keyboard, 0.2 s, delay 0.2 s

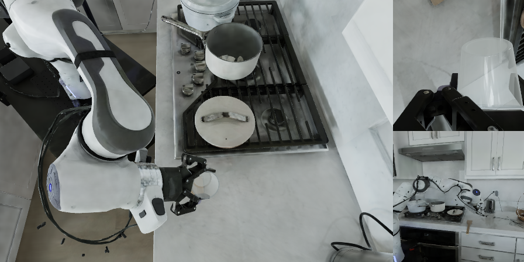R 32 563 138, 73 66 18, 21 -47 86, 62. Camera 705, 0 89 46, 100 0 0

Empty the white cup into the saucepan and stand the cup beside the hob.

> a3 f15 s19 k5 q1 l2 x40
